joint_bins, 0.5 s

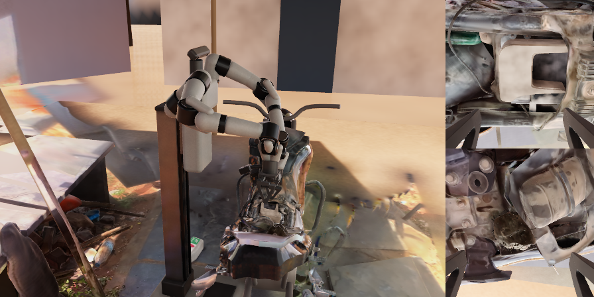R joints -45 69 -40 -95 -55 -75 -57, 435 -363 1021, 0 -17 -99, 0 99 -17, 89. L joints -67 6 -100 -71 -19 -17 -58, 393 -26 870, -13 9 -99, -15 98 11, 71. Torso joints 720. Base. Camera 664 -1638 1674, -28 90 -34, 95 30 0

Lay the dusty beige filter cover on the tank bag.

128 128 128 128 128 128 128 255 133 120 130 139 124 119 126 204 128 128 128 128
